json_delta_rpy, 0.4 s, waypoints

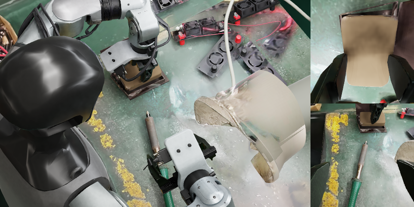R 177 -97 189, 19 80 -57, 97 -23 0, 81. L 278 128 48, -11 2 -99, 25 97 -1, 48. Camera -12 -275 998, 25 30 -92, 77 -64 0

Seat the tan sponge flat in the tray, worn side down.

{"right": {"position": {"x": 0.0, "y": 0.1, "z": 0.1}, "grip": 1.00}, "left": {"position": {"x": -0.3, "y": 2.1, "z": -15.3}, "rotation": {"roll": 0.4, "pitch": 0.0, "yaw": 0.0}, "grip": 0.59}}
